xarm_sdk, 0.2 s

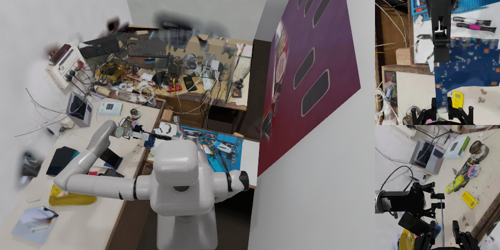R 386 167 159, 40 88 -24, 38 -40 -84, 29. L 423 256 140, 37 -40 -84, -84 26 -49, 17. Camera -193 -19 1330, 48 -2 -88, -6 -100 -1
right.set_servo_cartesian([385.7, 166.8, 158.5, -106.3, -29.5, -16.1])
right.set_gripper_position(354)
left.set_servo_cartesian([423.2, 256.0, 140.4, -150.0, -13.8, -114.9])
left.set_gripper_position(212)

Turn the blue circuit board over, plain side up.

right.set_servo_cartesian([384.2, 163.1, 158.6, -106.4, -29.5, -15.9])
right.set_gripper_position(359)
left.set_servo_cartesian([424.9, 257.6, 141.1, -149.9, -13.7, -114.6])
left.set_gripper_position(0)
